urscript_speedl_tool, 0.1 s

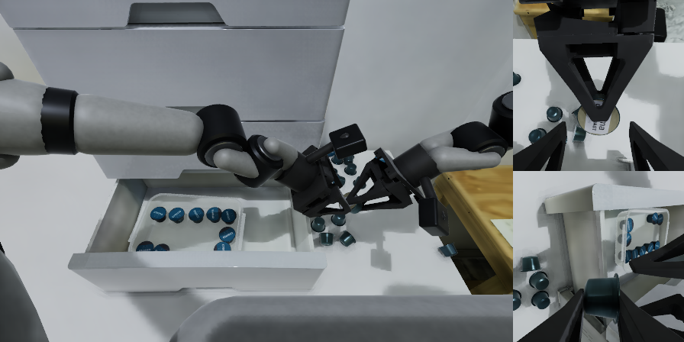R 182 367 279, -66 75 -7, -75 -66 0, 26. L 148 354 280, 79 61 0, 2 -3 -100, 53. Base. Camera 589, 0 72 70, 100 0 0

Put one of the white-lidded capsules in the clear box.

speedl(in_tool([0.000, 0.000, 0.000, 0.00, 0.00, 0.00]), a=5) # right
rq_move(189) # right
speedl(in_tool([-0.006, -0.006, 0.028, 0.04, 0.00, -0.07]), a=5) # left
rq_move(103) # left
set_base([0.000, 0.000, 0.00])
